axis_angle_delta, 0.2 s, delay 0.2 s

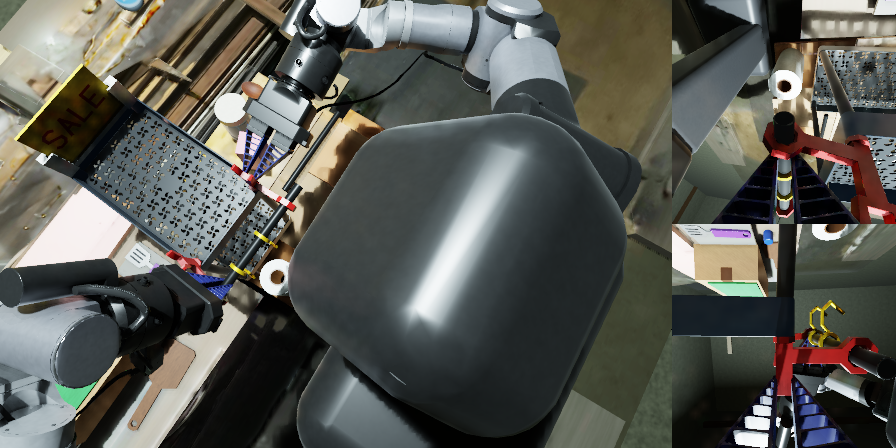R 335 -74 330, 1 95 -32, -100 2 2, 16. L 278 101 308, -19 -30 -94, 98 -6 -18, 14. Camera 113 25 950, 10 -16 -98, -86 -51 0

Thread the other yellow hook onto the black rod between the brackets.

right position: 0.0 0.0 0.0; gripper: 3.4
left position: 0.0 0.1 0.0; gripper: 0.0
